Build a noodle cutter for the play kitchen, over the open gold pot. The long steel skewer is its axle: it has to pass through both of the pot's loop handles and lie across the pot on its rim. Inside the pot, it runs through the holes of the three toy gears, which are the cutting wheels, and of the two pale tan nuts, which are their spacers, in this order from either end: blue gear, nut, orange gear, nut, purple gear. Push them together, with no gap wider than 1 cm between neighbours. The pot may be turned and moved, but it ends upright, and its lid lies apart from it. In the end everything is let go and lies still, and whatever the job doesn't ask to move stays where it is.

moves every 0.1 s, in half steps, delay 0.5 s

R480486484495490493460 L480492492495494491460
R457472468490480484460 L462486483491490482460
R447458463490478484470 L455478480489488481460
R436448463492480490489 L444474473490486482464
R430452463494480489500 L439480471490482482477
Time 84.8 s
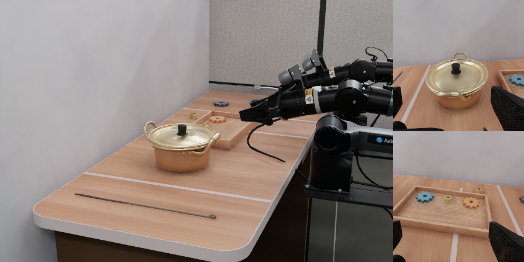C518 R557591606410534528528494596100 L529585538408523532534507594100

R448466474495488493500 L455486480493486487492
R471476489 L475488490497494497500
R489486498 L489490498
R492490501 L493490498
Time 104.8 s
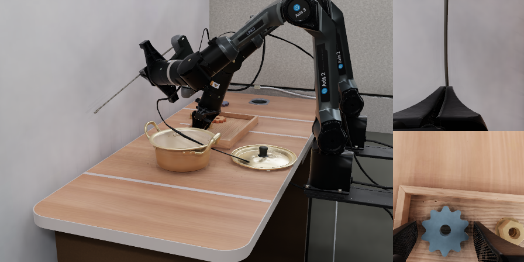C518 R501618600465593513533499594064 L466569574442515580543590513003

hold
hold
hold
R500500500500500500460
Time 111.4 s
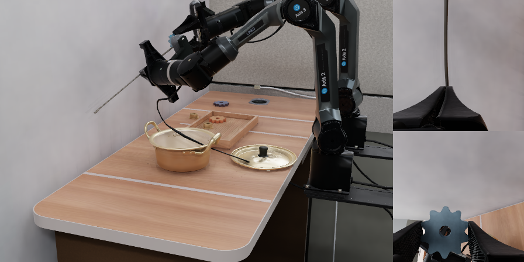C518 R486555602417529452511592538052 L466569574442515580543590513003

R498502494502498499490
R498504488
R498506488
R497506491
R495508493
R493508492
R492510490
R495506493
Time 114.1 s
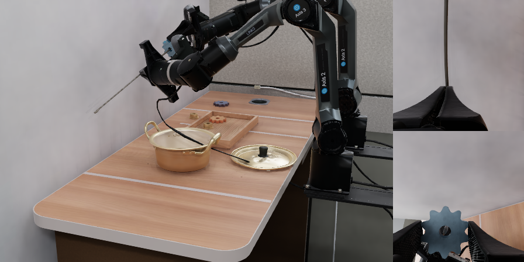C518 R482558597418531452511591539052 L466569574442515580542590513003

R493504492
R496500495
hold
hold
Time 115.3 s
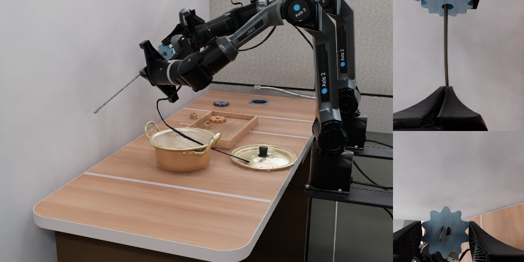C518 R479560593418531452512592539060 L466569574442515580542590513003

R560506502505498496500
R559502498506496498500
R555506506514494497500
R553518511523490494500
R548538521534488488480
R541550526539486484480
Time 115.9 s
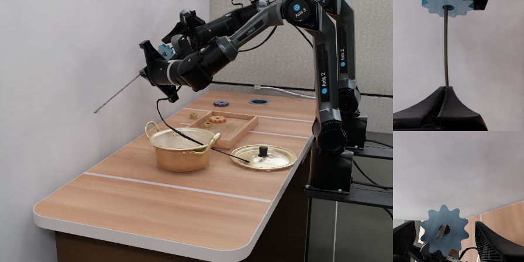C518 R481562593418532452513591538068 L466569574442515580542590513003

R536558530542486481490
R532560531544486480500
R529562534544486480500
R524564538544488480500
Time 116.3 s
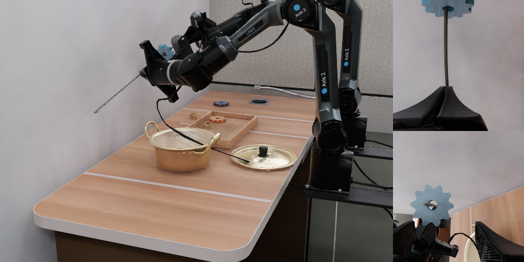C518 R489565595420538453516588546063 L466569574442515580542590513003

R523566541543488478500
R522568543546490480500
R520566544546490480500
R519566542546490480500
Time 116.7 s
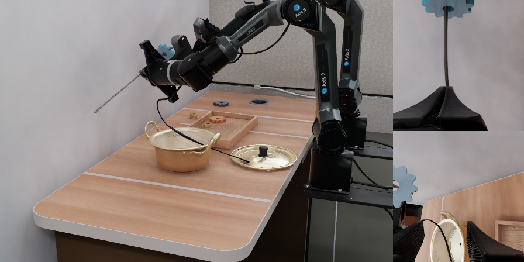C518 R495575599429557458519573566049 L466569574442515580542590513003

R521568541544490480500
R521568541544490480500
R513548531531494487500
R512544528528496488500
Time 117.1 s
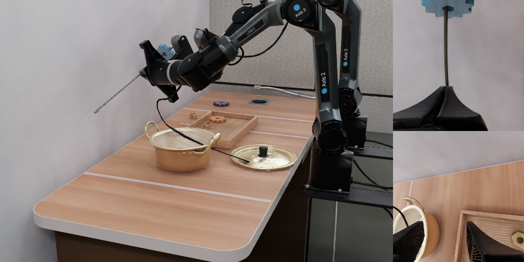C518 R499585604439571466521556580049 L466569574442515580542590513003

R512540528526496489500
R512540528528496488500
R509528520520496491500
R506522517517498494500
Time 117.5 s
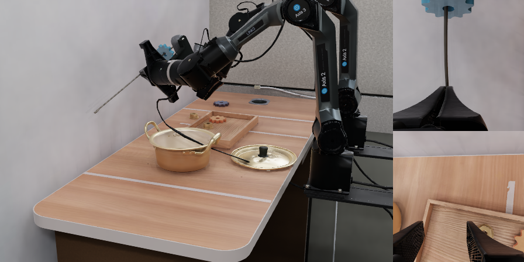C518 R503595610449584481519533593049 L466569574442515580542590513003

R505520515515498495500
R503522516515498495500
R503520516513498495500
R503518514511498496500
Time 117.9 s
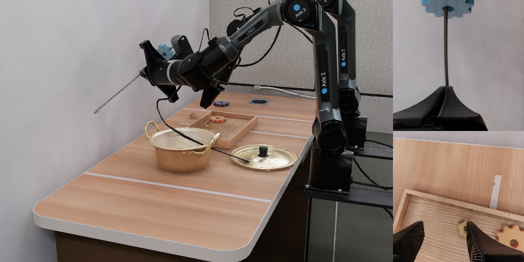C518 R505603614457590493516516597049 L466569574442515580542590513003

R505516513512498498500
R505516513512498498500
R502514512510500499500
R499508509508500499500
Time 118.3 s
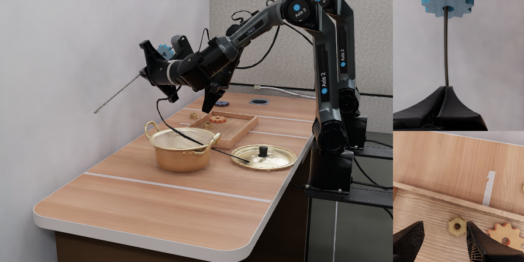C518 R507606616461592498514508599049 L466569574442515580542590513003

R498502505
R498500505
R497500503
R498500505
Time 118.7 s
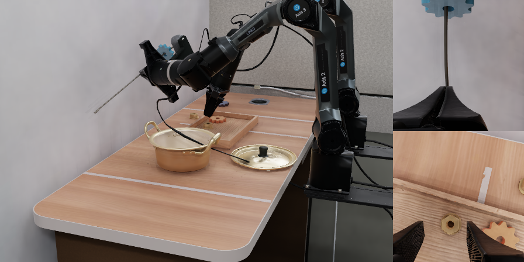C518 R508609617463593502513503599049 L466569574442515580542590513003

hold
hold
hold
hold
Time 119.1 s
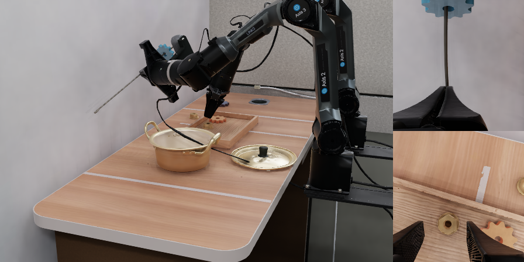C518 R508610618463593505512500599049 L466569574442515580542590513003

R499514498500502500500
R499524498499504498500
R499530496499506498500
R499528496
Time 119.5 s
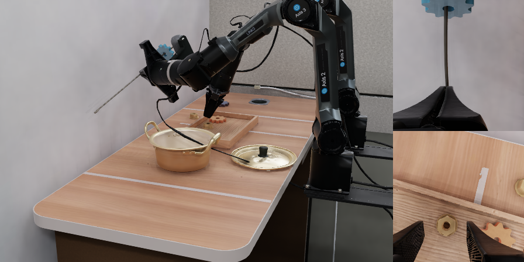C518 R507610618463593505512499599049 L466569574442515580542590513003

R497516499
R498512501
R498512501
R500516500
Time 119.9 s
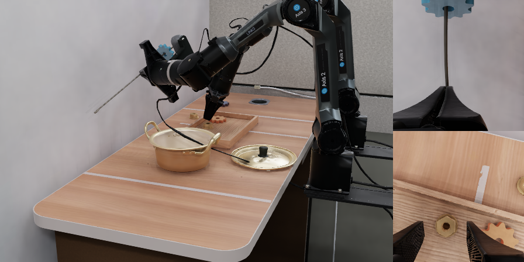C518 R507612618463593506513499599049 L466569574442515580542590513003

R499516498
R499512498
R497510499
R499506498
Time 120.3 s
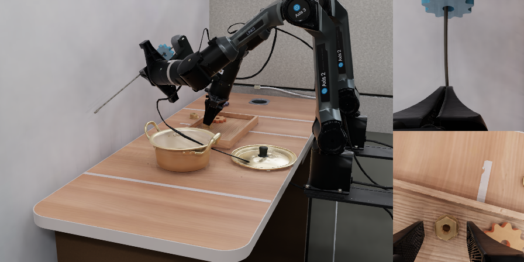C518 R507615618464593507515499599049 L466569574442515580542590513003

hold
hold
hold
hold
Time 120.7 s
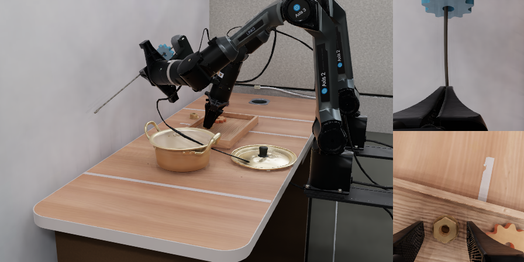C518 R507618618464593507516499599049 L466569574442515580542590513003

R499498498498500501460
R500498500498500501460
R500500500498500501466
R500500500500500500472
R500500500500500500472
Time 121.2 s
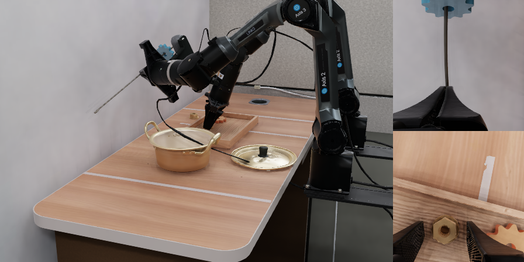C518 R507619618464593507516499599049 L466569574442515580542590513003

R500500500500500500472
R497464499495502504490
R494428496489504506490
R488404491479506512490
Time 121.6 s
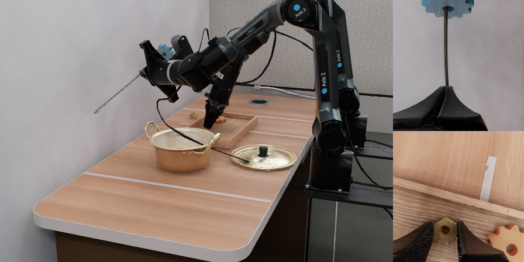C518 R507619617464593506515499599029 L466569574442515580542590513003

R481392490470508517490
R480396484463510521490
R478400480459510521490
R478402478457508522490
R477400476455508524490
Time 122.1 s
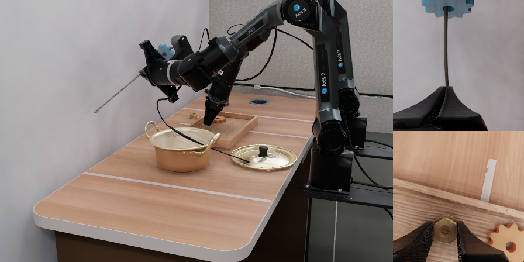C518 R507614617463593503516503599029 L466569574442515580542590513003

R477398476455508524490
R476396474456508526490
R476396474456508526490
R478394474456508526490
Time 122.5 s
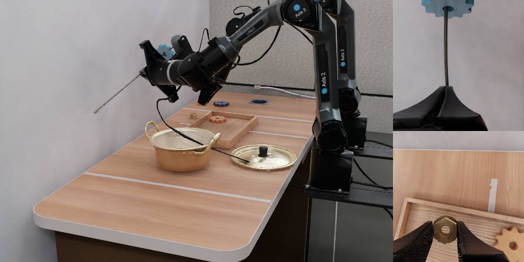C518 R503599615453587488522525594029 L466569574442515580542590513003

R479394476456508526490
R479392476456508526490
R479392476454508527490
R480390473454508527490
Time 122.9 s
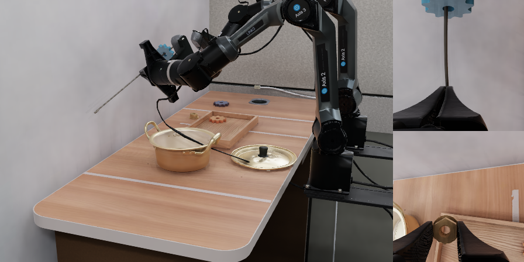C518 R498586612441576472524550583028 L466569574442515580542590513003

R481394475456508526490
R481398475458506525490
R483420476465504521490
R488438477472502518490
